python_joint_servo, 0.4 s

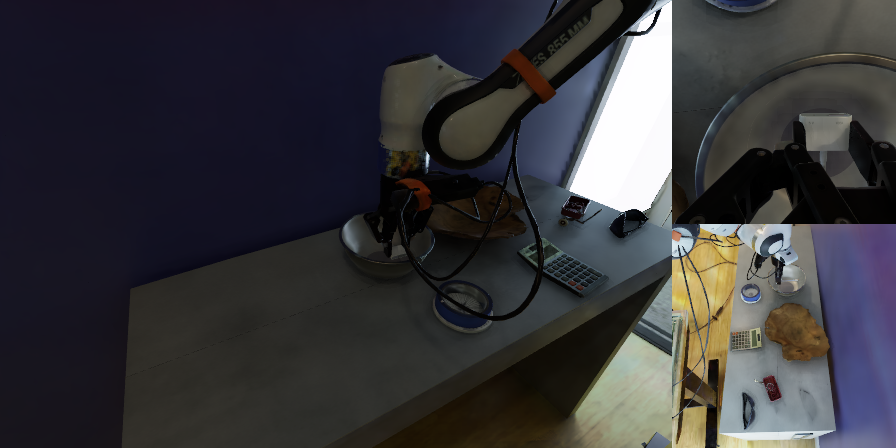R joints 34 46 3 -92 -4 137 52, 550 402 64, -2 -2 -100, 22 98 -2, 37. Camera 162 782 458, 72 -44 -53, -53 -85 -1
arm.servo_j([0.586, 0.804, 0.045, -1.613, -0.072, 2.399, 0.901])
arm.gripper.move(0.037)

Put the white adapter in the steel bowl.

arm.servo_j([0.586, 0.875, 0.044, -1.582, -0.074, 2.467, 0.901])
arm.gripper.move(0.000)
